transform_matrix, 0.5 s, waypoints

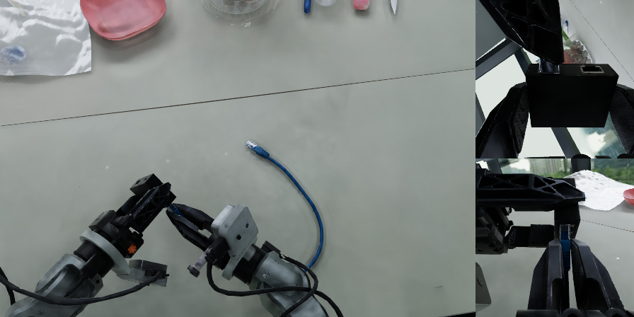R 316 -3 99, 64 77 2, 76 -63 -17, 7. L 343 24 107, 76 -62 -16, 23 50 -83, 56. Camera 79 -61 758, 43 -4 -90, -8 -100 1
right matrix: 0.117 0.759 0.641 0.316 -0.124 -0.629 0.767 -0.003 0.985 -0.169 0.020 0.099; gripper: 0.007
left matrix: -0.601 0.233 0.765 0.343 -0.598 0.503 -0.623 0.024 -0.530 -0.832 -0.163 0.107; gripper: 0.056

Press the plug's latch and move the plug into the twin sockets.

right matrix: 0.081 0.764 0.641 0.320 -0.143 -0.627 0.766 0.003 0.986 -0.154 0.058 0.117; gripper: 0.000
left matrix: -0.653 0.229 0.722 0.328 -0.555 0.504 -0.662 0.012 -0.516 -0.833 -0.202 0.093; gripper: 0.044
